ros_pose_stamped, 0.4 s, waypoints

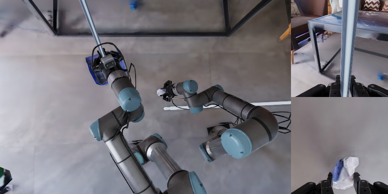R 371 25 25, 10 36 -93, -96 29 0, 41. L 524 352 521, 81 25 -53, 30 -95 1, 20. Camera 199 306 1384, 12 -12 -99, -19 -98 9
right_pose: {position: {x: 0.3707, y: 0.0250, z: 0.0251}, orientation: {x: -0.587, y: 0.787, z: 0.115, w: 0.150}}
right_gripper: {position: 0.0410}
left_pose: {position: {x: 0.5244, y: 0.3515, z: 0.5215}, orientation: {x: -0.865, y: -0.135, z: -0.478, w: 0.069}}
left_gripper: {position: 0.0198}

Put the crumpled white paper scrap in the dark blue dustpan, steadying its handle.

right_pose: {position: {x: 0.4290, y: 0.0918, z: 0.1367}, orientation: {x: -0.627, y: 0.758, z: 0.112, w: 0.137}}
right_gripper: {position: 0.0005}
left_pose: {position: {x: 0.5243, y: 0.3517, z: 0.5215}, orientation: {x: -0.865, y: -0.135, z: -0.479, w: 0.068}}
left_gripper: {position: 0.0000}
